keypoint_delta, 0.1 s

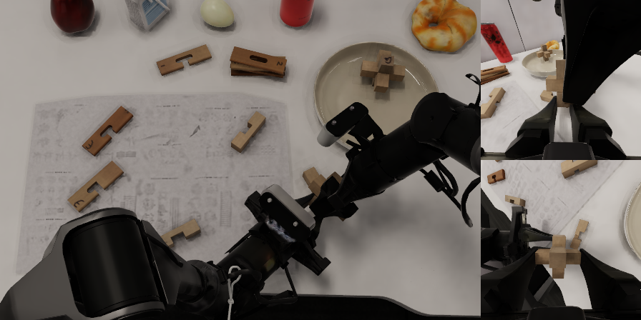R 141 770 253, -46 88 -10, 65 41 64, 69. L 120 806 245, 65 40 64, 70 0 -71, 19. Camera 859, 1 93 37, 100 -1 0

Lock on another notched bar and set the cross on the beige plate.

R494497497507511527510499490 L500500500491499510510500492
